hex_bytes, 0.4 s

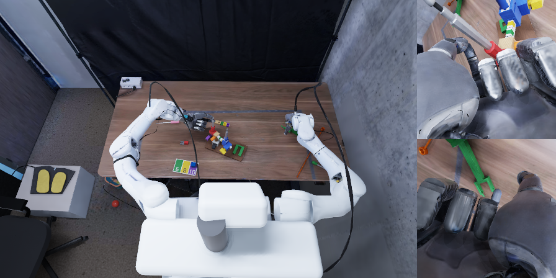R 429 1196 704, 13 96 -23, -42 -16 -90, 36, tips -54 -142 240, -50 -186 240, -25 -147 137, -3 -149 133, 15 -155 126. L 8 1115 733, 98 5 -19, -5 100 -3, 0, tips -60 166 218, -65 171 223, -35 153 129, -16 156 127, 5 164 120. Camera 1321, -2 88 48, 100 2 0

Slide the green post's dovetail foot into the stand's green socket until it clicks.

9BE6A88CB84E9899E4987800800800800800800800800800800800800800800800800800800800800800FFF800800800800800800800800800800800800800800800
